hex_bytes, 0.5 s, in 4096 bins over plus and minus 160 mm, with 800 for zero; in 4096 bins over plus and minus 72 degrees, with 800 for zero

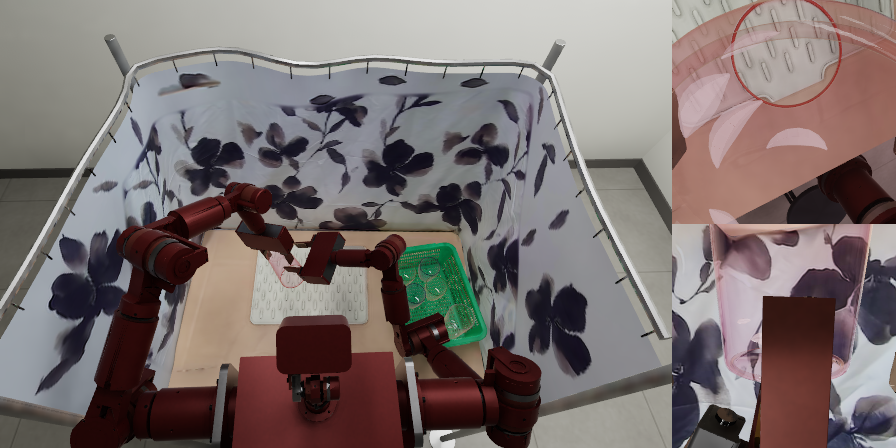R -102 1017 524, -81 52 28, -32 2 -95, 73. L -150 1042 536, 28 95 -11, 90 -30 -33, 69. Camera 1338, 1 85 53, 100 -2 0

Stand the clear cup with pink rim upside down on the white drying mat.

82D81287481484F82C00C800800800800800800418
